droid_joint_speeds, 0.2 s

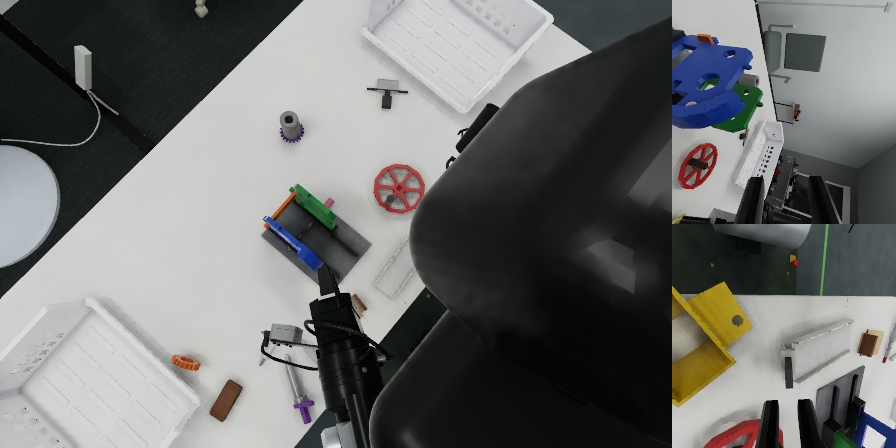R joints 3 -57 30 -112 -71 46 102, 118 -190 78, -6 55 -83, -6 83 56, 16. L joints 30 33 -32 -141 -7 5 -13, 202 67 289, 78 -56 -28, 30 -5 95, 33. Camera 170 86 932, 13 -14 -98, -75 -66 0

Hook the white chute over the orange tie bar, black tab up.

[-0.10, 0.16, 0.12, 0.14, 0.12, 0.00, -0.01, 0.70, 0.00, 0.00, 0.00, 0.00, 0.00, 0.00, 0.00, 0.64]
